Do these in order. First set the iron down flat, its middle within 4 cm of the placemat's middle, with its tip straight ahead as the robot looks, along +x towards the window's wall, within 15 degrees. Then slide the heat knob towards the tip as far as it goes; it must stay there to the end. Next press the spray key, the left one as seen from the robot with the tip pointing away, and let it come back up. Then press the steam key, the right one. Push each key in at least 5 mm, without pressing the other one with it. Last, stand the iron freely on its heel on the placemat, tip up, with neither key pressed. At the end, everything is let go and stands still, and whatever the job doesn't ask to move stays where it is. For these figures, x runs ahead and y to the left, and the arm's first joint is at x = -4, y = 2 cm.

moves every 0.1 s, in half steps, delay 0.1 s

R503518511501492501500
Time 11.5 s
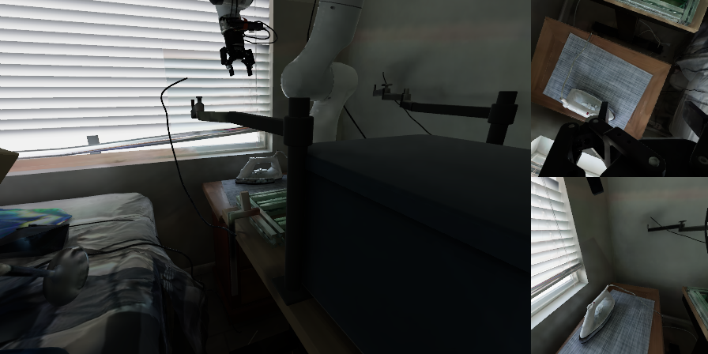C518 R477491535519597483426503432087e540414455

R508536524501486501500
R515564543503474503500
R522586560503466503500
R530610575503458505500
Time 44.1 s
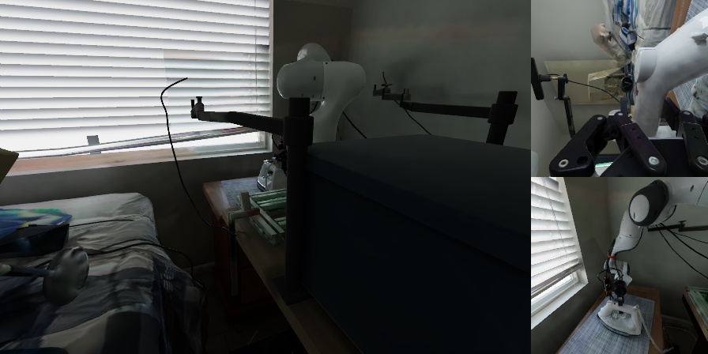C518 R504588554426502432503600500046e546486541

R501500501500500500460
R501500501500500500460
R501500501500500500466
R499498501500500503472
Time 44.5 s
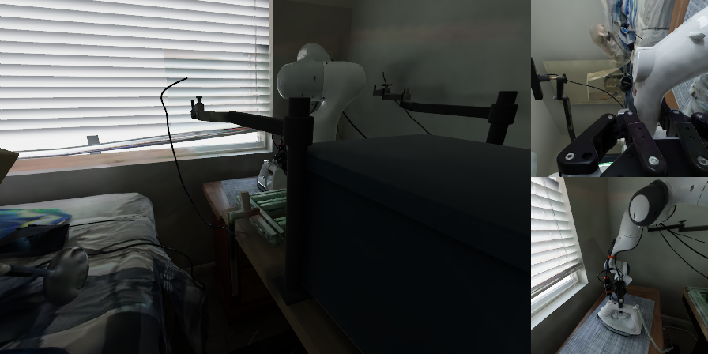C518 R505588554426502432503600500029e546486541

R499498501500500503472
R499498501499500501472
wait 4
R499482501500500503490
R499466501
R497448500504500504490
R497432500506500505490
R497424500512500508490
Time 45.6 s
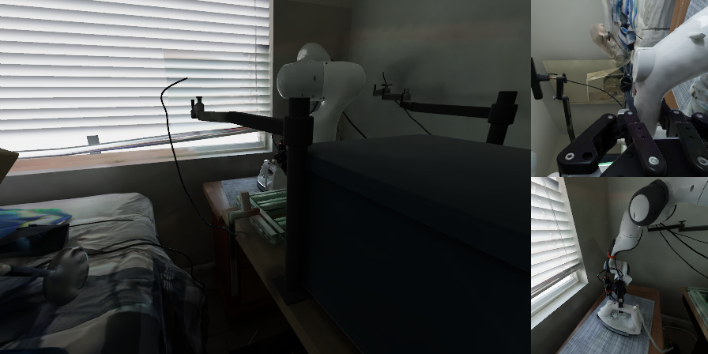C518 R505587554426503432502600502029e546485541

R496422496518500510490
R497424492538500518490
R497430489557500527490
R495436488576500536490
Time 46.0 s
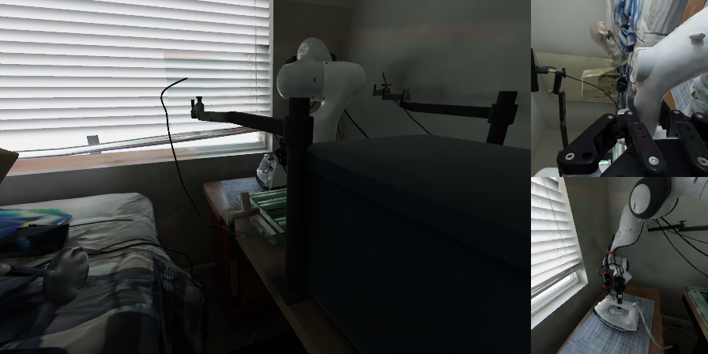C518 R505582556426508433494598519029e545478539

R492436485589500542490
R491442484590502543490
R490444481590502543490
R490458481587502543490
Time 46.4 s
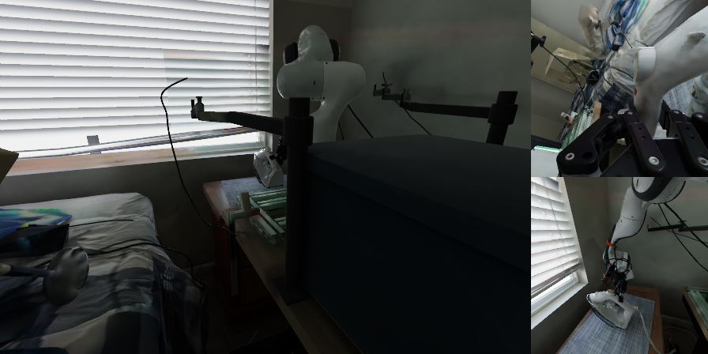C518 R505581557425521438477581554029e545468536

R492472482586504542490
R492490488585506544490
R490504491586508545490
R488514495582508544490
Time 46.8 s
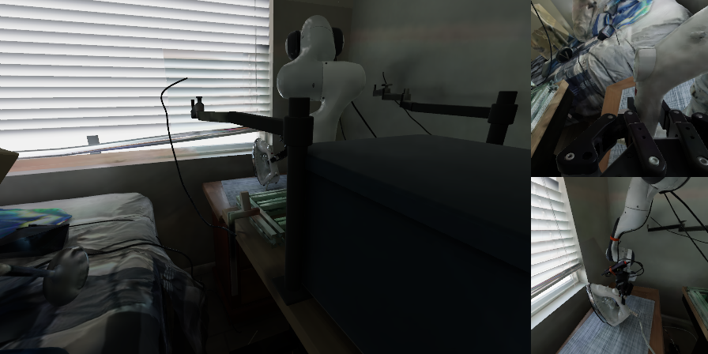C518 R505583555421530447462543582029e547459533

R489520498580508542490
R490516499569506537490
R489514503560506532490
R488502505538506523490
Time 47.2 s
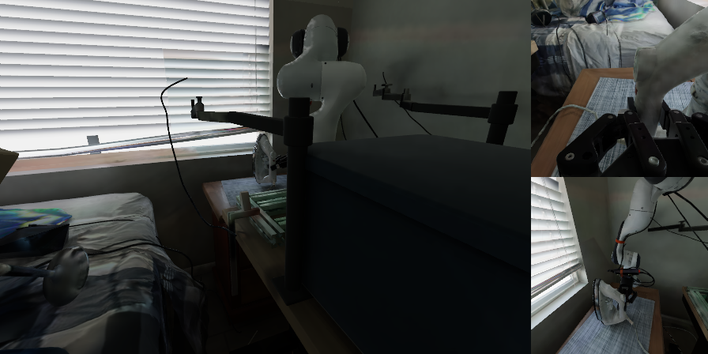C518 R505590554414533460458498591029e552459532

R488490508524506516490
R486480509512506511490
R488474511507506507490
R488474511505508507490
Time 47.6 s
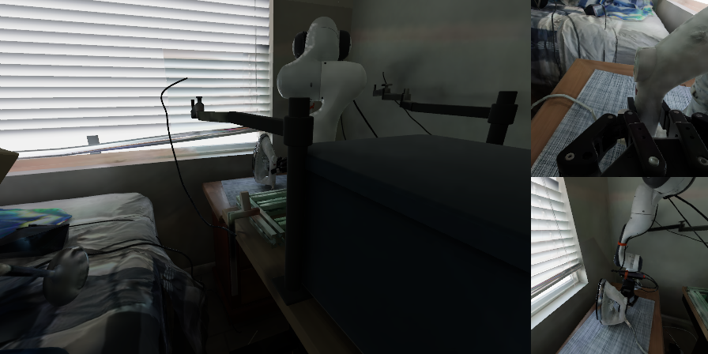C518 R505592554413532463458489590029e554461533

R488474511503508505490
R493474507502506504490
R497478503
R500482500
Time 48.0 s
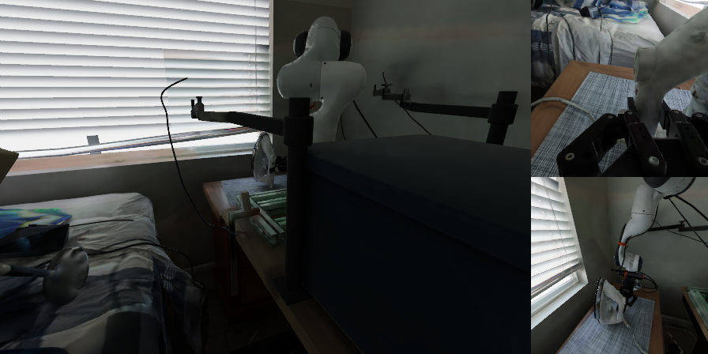C518 R504591555411530465460487591029e555460532

R500486497
R498492496
R497498497
hold
